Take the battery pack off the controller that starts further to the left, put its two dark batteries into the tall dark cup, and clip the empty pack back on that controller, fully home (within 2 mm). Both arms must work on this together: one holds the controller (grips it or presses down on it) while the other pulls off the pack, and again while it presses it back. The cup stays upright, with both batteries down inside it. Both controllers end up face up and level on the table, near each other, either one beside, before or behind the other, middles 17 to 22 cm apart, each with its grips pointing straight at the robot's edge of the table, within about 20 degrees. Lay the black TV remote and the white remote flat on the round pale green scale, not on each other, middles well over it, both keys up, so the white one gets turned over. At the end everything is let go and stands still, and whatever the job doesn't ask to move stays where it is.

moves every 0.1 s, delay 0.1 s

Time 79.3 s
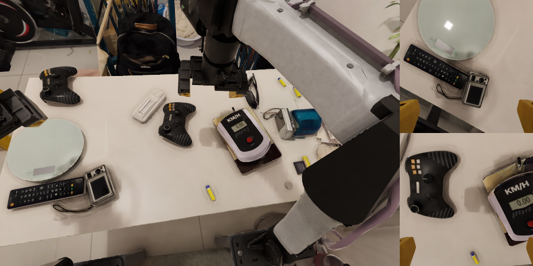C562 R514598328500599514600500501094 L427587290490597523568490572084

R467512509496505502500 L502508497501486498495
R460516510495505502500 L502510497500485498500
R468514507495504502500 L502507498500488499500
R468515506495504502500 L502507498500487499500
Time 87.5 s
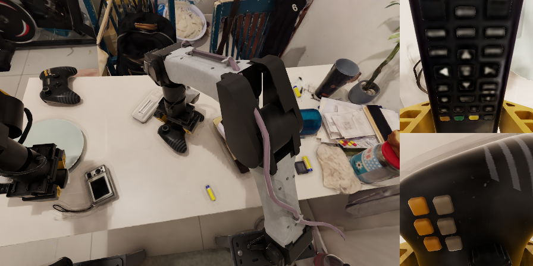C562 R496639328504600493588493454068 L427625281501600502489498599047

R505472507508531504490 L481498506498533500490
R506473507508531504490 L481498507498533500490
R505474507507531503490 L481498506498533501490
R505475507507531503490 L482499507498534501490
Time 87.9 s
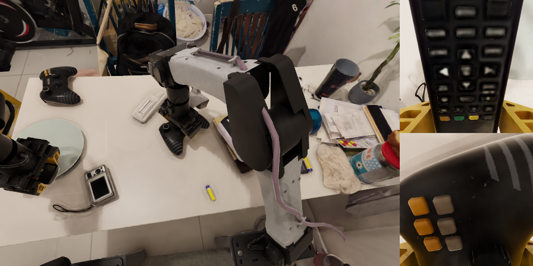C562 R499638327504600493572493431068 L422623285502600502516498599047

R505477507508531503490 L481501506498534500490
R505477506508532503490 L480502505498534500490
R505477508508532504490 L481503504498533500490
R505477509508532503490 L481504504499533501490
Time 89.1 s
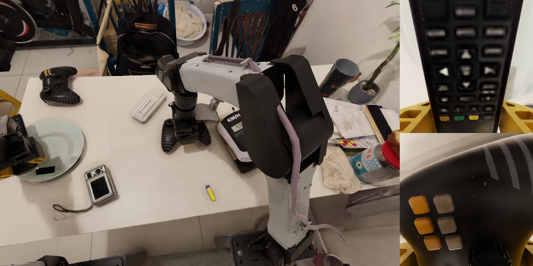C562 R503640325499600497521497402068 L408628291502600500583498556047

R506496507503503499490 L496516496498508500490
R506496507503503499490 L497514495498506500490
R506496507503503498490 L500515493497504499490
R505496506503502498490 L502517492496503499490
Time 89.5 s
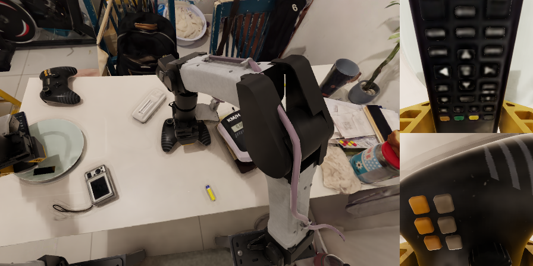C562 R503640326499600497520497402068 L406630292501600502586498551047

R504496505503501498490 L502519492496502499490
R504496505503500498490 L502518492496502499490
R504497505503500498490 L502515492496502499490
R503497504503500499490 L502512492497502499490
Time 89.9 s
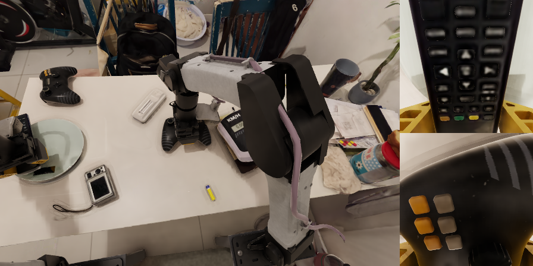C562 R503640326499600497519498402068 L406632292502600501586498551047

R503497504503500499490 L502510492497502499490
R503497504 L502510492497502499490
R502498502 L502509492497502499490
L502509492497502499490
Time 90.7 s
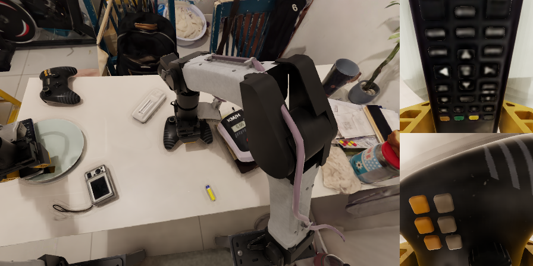C562 R505640327501600500518500402068 L407635290503600498587498549047

R498499499
R498499499
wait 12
R499499500500500500523 L500500500500500500514
R499499500500500500523 L500500500500500500514
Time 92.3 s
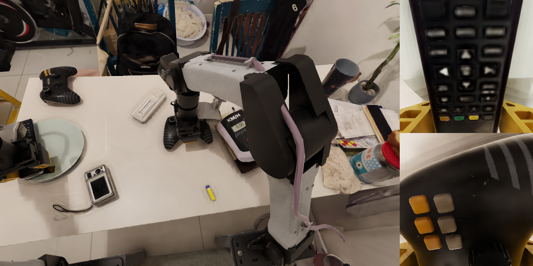C562 R505640327501600500518500402069 L407635290503600498587499549047

R499499500500500500520 L500500500500500500512
hold
hold
hold
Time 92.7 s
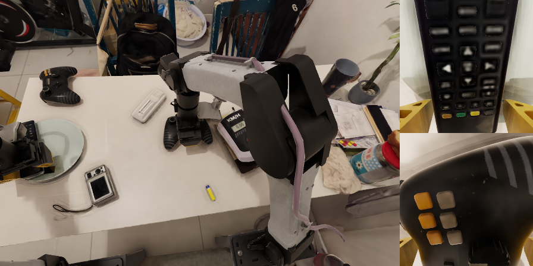C562 R505640328501600501518500402090 L407635290503600498587499549059

hold
R496477502 L503481502501499500500
R493454504 L507462503502499499500
R485453512505493500500 L509458510511495498500
R478463518510487499500 L510460521522491498500
R474480515511480494500 L518468522525488495500
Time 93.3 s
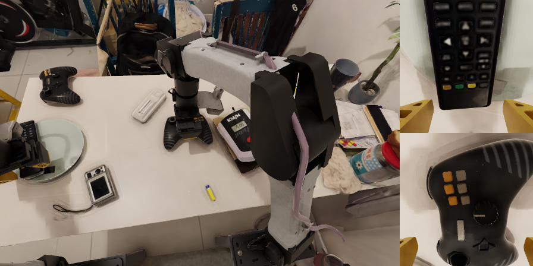C562 R503628330502600502520502402090 L408629289505600499586497551059

R473491513510477491500 L525478518525487491500
R473498516510476488500 L531484515523488487500
R476506516508476486500 L532483515523489485500
R476509517508475485500 L533481516523490483500
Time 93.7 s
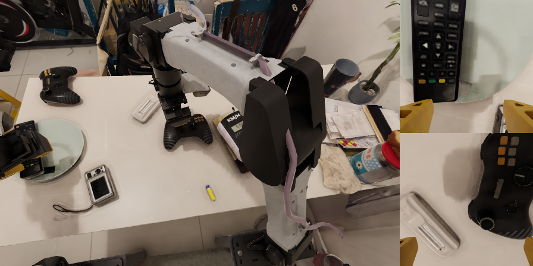C562 R493618335504598517540514409090 L414623294508597524579479558059

R475508517509475485500 L534480517523491482500
R474506518510475485500 L535480516523493481505
R475506517510475484500 L536480516522494480505
R475506518509475484500 L538479515521497478517
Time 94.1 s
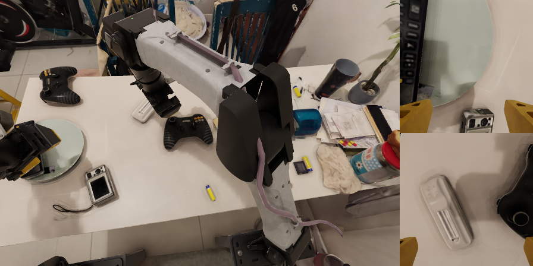C562 R483615340507595531561520423090 L421619298517587546569456557063

R475507518509475484500 L539478515520499476515
R475510517510474484500 L540478515520500475522
R477513515510474483500 L541477514520501475515
R482528511504481484500 L542477512517504474507
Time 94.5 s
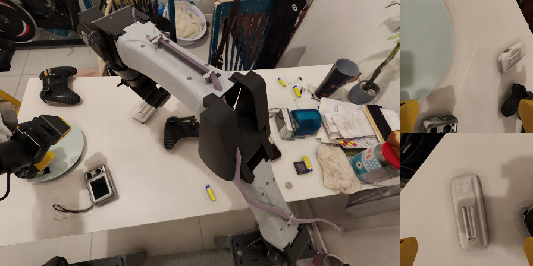C562 R474612346508589544579521442090 L429615304529571565557433548089

R488544508498487485500 L542477511515507473500
R495543504496493488500 L542477510514510472500
R499535500496496490500 L543478509514511472500
R499521499498497493500 L544481507511513472500
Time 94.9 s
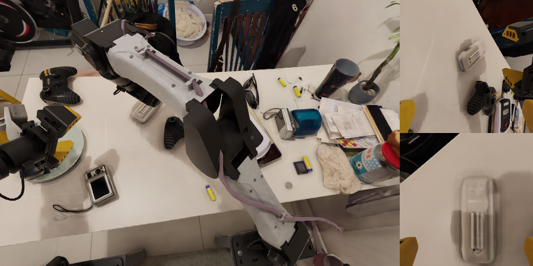C562 R470618348511588546587514453090 L438609309544549575543415530093

R498514500499498496500 L545484505506516471500
R498516500499498496500 L544485504504518471500
R498517499498498495500 L543485504503519472500
R498516499499498496500 L542487501499520475500
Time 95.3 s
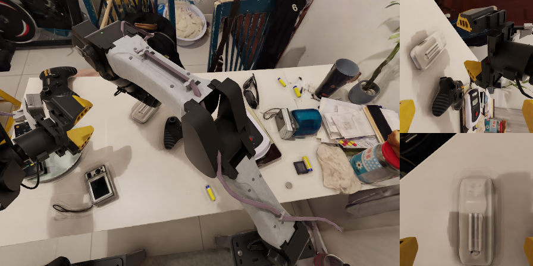C562 R470619348512588546587513453090 L448603314562524575527404509093

R499513498499498497500 L538491498495520478500
R500506498 L532492498495518482500
R501504499 L522494496495513487500
R501504499 L519495497494512490500
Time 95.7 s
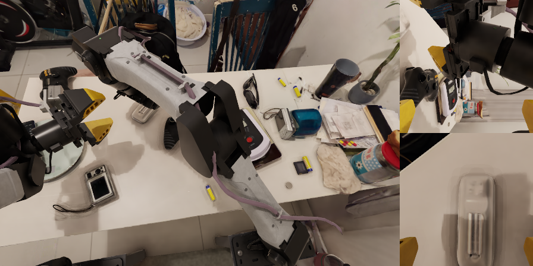C562 R470622348513588546589510455090 L457600317576509564510401503093

R501504499 L517493498497511492500
R501502499 L517492500499511494500
L515491501499510494500
L513489503501510495500
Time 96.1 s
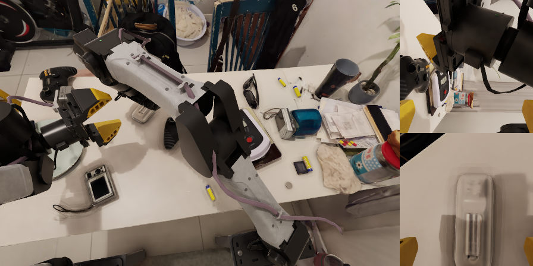C562 R470623348514588545589509455090 L462600316581505558503400505093

R499498501 L512488504501509495500
R499498500 L512490503500509495500
R499498500 L511491502499508496500
R499498500 L508493502498506497500
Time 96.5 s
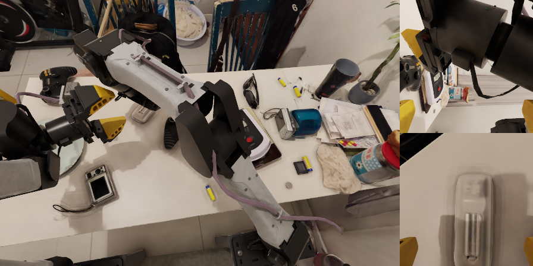C562 R470623348514588545589509455090 L464598317585500553499400503093

R499498500 L506493501500505499500
R499498501 L505493501502504500500
R499498500 L505493501502504500500
R499498501 L505493501502504500500
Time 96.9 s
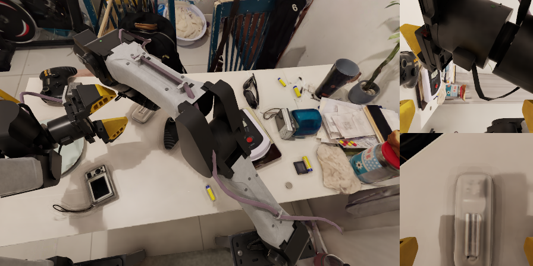C562 R470623348514588545589509455090 L465598317586500551497400505093

R499498501 L503495501502503500500
R499498501 L502497501
R499498501
R499498501
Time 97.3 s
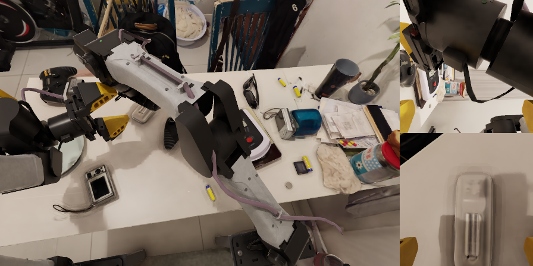C562 R470623348514588545589509455090 L466597318587499549497400504093

hold
hold
hold
hold
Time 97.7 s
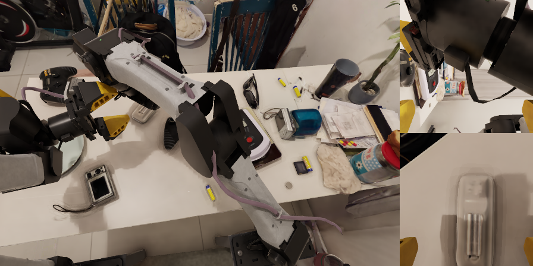C562 R470623348514588546589510455090 L466597318588499548497400504093

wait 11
L487500492
L474500485
L463501478
R499514495498502499500 L465503474497501499500
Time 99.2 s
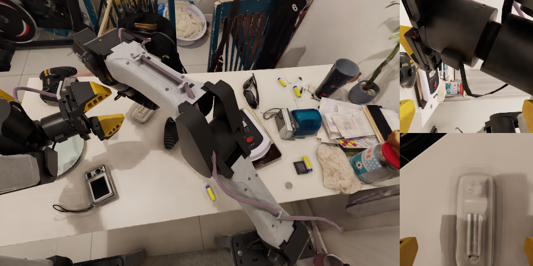C562 R470623348514588546589509455090 L461595317587498550498400500093

R497528490496504498500 L472507472494503498500
R497532489495505497500 L481509476492504498500
R497538491495504497500 L490509482492504497500
R497538496496503497500 L497508487494503497500
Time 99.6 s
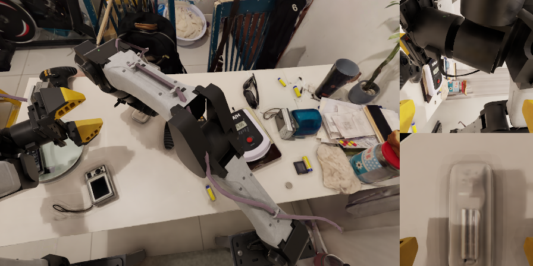C562 R469631346518589542588504453090 L452594312587498550499400499093

R498528498497502498500 L499507490495502498500
R498522499 L498507492496501497500
R498516499498501500500 L498507493496500497500
R498508500 L498507493496500498500
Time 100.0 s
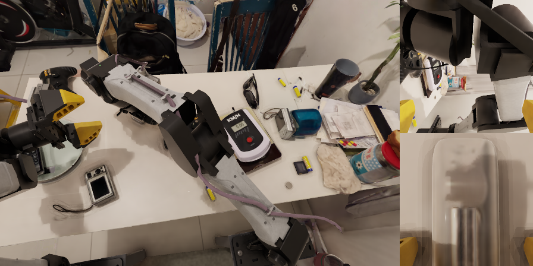C562 R470641345523590538587499451090 L452595310588499548499400500093

R498506500 L498505495497500498500
R499505499 L499502497
R500505498
R500505498
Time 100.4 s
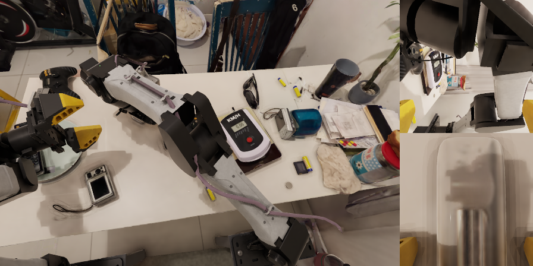C562 R469642346522590538587500451090 L451596309588499548498400503093

R500505498
R500505498
R500505498
R501505498
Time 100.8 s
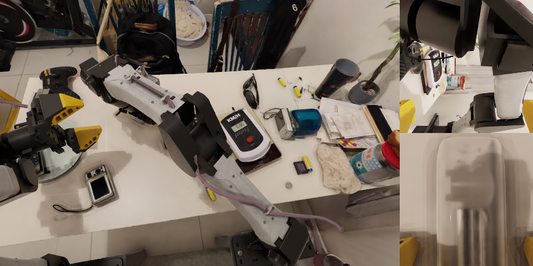C562 R469642346522590538587500451090 L451596309588499548497400504093

R501505498
R501505498
R501505497
R501505497499500500494
R501505498499500500494
R502504497498499499495
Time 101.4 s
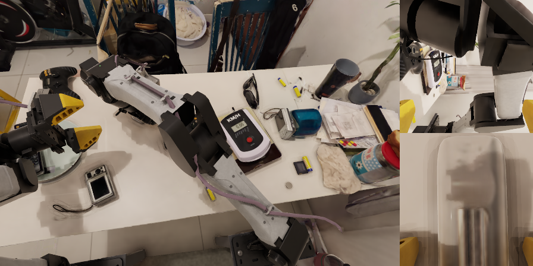C562 R468642346521590539587501450086 L451596309588499548497400503093

R504504496
R503504497
R504504497
R503504497498499498494
R503504497498499498494
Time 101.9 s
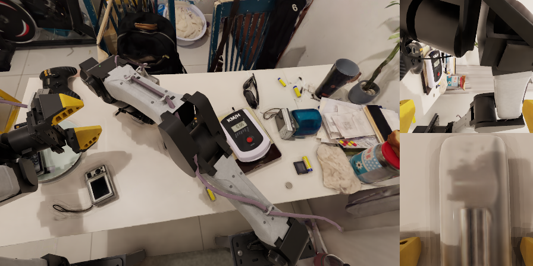C562 R468642346521590539587502450082 L451596309588499548497400503093

R504504497498499498488
R504503497498499498488
R504503497498499498488
R505503497498499498488
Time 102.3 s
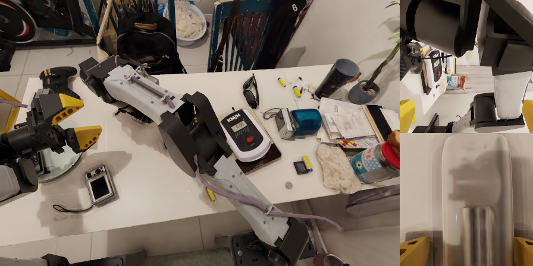C562 R467642346520590539587502450067 L451596309588499548497400503093

R505503497498499497488
R506503497498499497488
R506503497499500497488
R505503497499500497488
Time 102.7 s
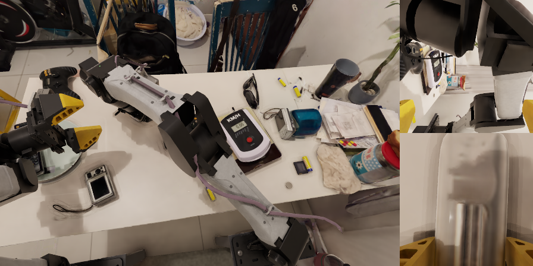C562 R467642346519590539587503450055 L451596309588499548497400503093

R505503497499500497494
R506503497499500497494
R505488498501500499494
R505473498503500501504
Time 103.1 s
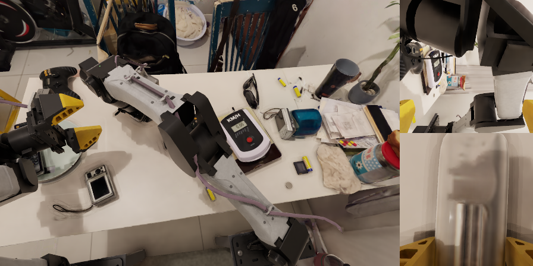C562 R467642346520590539587502450054 L451596309588499548497400503093

R503459500505500503500
R500457502506500504500
R497443504509500509500
R496428504512500514500
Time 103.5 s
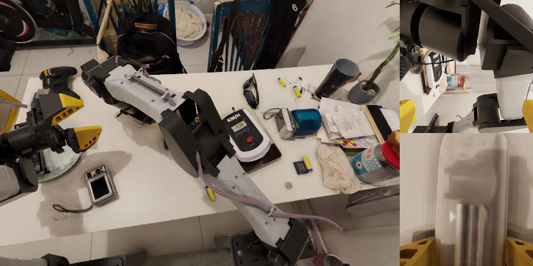C562 R470642343522591536587498450054 L451596309588499548497400503093

R493430507512500514500
R492431511513500513500
R494438507512501518500
R498444501511501523500
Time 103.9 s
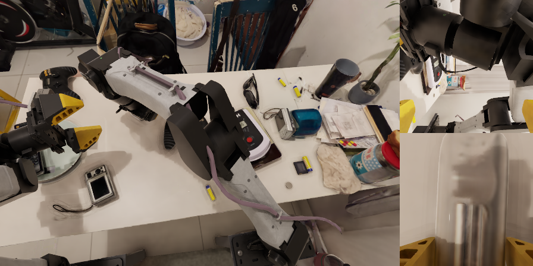C562 R470633342514591538587507451054 L451596309588499548497400503093

R501440496510501527500
R501435495510502530500
R504437497510502531500
R506442496509502531500
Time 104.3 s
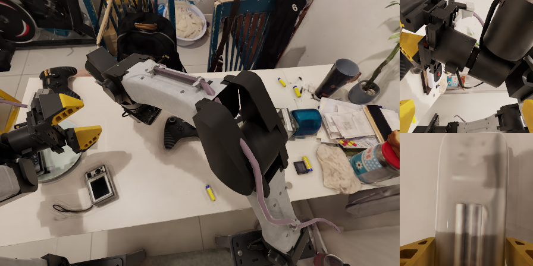C562 R470627337492590543583529453054 L451596309588499548497400503093

R506447494509501530500
R505448493508500530500
R504448492509499530500
R504447493509498530500
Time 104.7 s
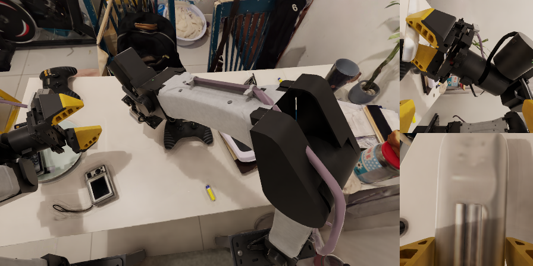C562 R473621332468583546572553455054 L451596309588499548497400503093

R505448492509497530500
R505450491510497530500
R505451490510496529500 L503500502
R505452489510494529500 L507500504
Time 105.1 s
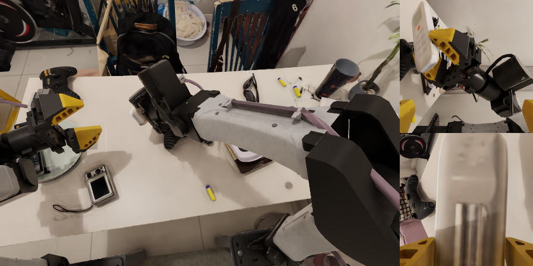C562 R475615328445567549556574462054 L451596309588499548497400503093

R505453489511493528500 L514500508
R505454488511492528500 L520500512
R505456486512491527500 L526498514
R505458487512491525500 L525491515508499504500
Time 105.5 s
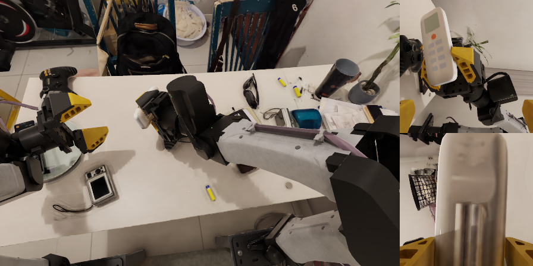C562 R477610323426546549537589472054 L455599311588499548493401511093

R504462491509493519500 L518487512510499505500
R504463492509494517500 L515488512507499504500
R504460493511494517500 L514488512507499503500
R505462494511494517500 L515485512508500503500
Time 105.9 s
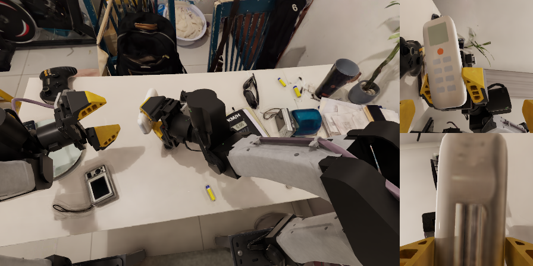C562 R479608319416530545523595481054 L461600314588500548494401511093

R504467496509496514500 L512485511508500503500
R504470497509496512500 L509487510506500502500
R504475497508496511500 L508488509505500502500
R505477498509496512500 L508488508505500502500
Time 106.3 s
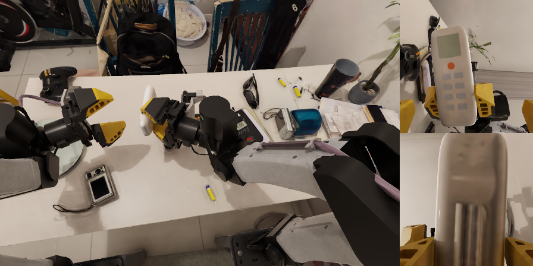C562 R480603315410516541512599489054 L464599316587500549496400508093

R505478497508496512500 L508488507505501502500
R504480497507496510500 L507488507505501502500
R503481500505498507500 L506488506505501502500
R502480503504500505500 L506488505505501502500
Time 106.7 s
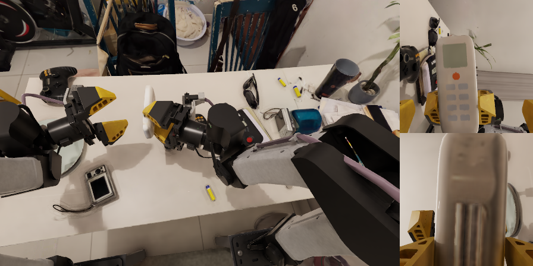C562 R481603313407507536505600494054 L465600317587500549496400508093

R502479505505501505500 L505488504505502502500
R503478506505502505500 L505488504506502502500
R503478507505502505500 L505487503506502502500
R502480506505502504500 L505487503506502502500
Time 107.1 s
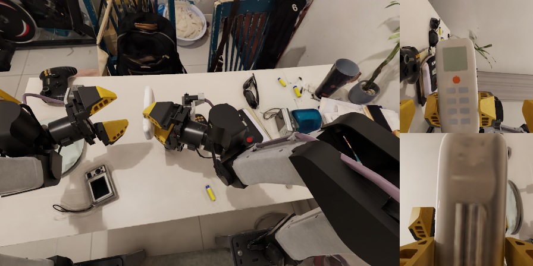C562 R481602313407506535504600494054 L465600317587500550496400508093

R501481504505501504500 L504489502505501501500
R500482503505501504500 L502491501504501501500
R500486503504501503500 L501494501
R499492503 L500496500
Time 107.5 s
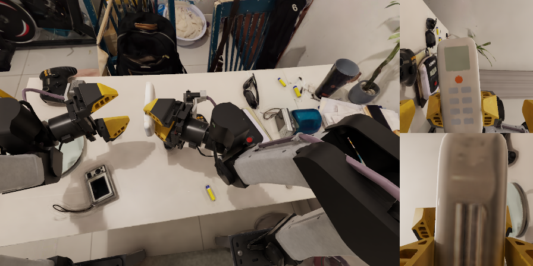C562 R482599313407502536501600497054 L466597318587499548497400504093

R499495503 L501499500
R499496502
R499497501
R499498501
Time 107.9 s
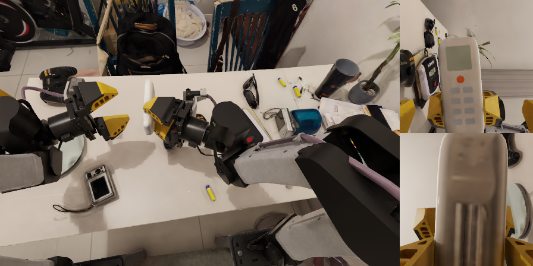C562 R481598314407501536500600498054 L466596318588499548498400503093

hold
hold
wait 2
L511503506497500500494
L520504512496500499494
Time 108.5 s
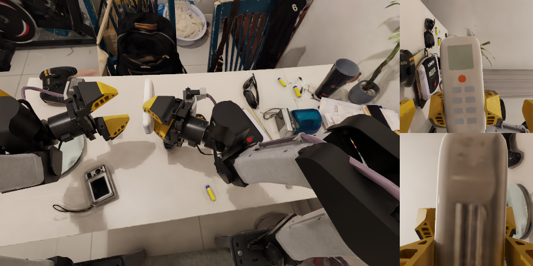C562 R481598314407501536500600498054 L467597318588499548497400504092

L520504513
L515505515498497500492
L512509515495497500494
L511511515494497500500
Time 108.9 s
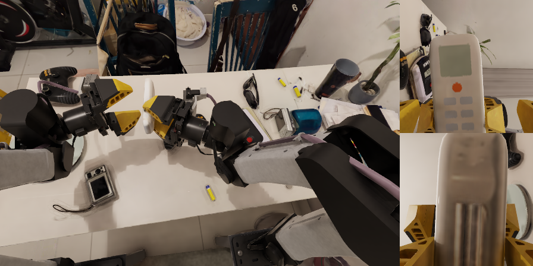C562 R481598314407501537500600498054 L474596320589500546497400505082

L509511513496497500500
L507511511497497500500
L504511508497498500500
L503510508497498500500
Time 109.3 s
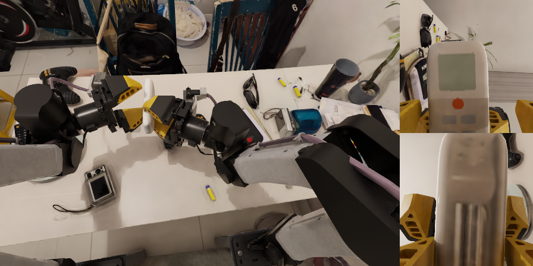C562 R481598314407501537500600498054 L478596323588501547497400507081

L504509508497498500500
L506509508497499500500
L506510508497499500500
L503510507497499500500
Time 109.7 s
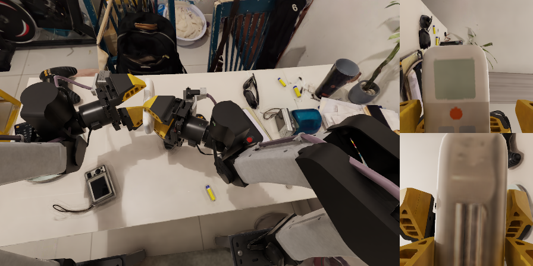C562 R481598314407501537500600498054 L480596324588501547497400506081

L500511505496498500500
L499510504497498500494
L499510503497499500494
L500510503496499500488
